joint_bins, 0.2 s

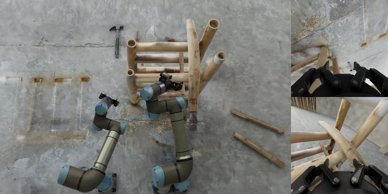R joints 101 -81 65 -108 -139 205, 627 -221 606, 50 -67 -55, -59 -73 34, 88. L joints 72 -92 109 -141 -86 12, 607 238 307, 53 -8 -84, 41 89 17, 88. Camera 2 3 2158, 31 -1 -95, 0 -100 1

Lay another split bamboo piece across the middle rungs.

138 110 174 95 115 184 255 128 128 128 128 128 128 255
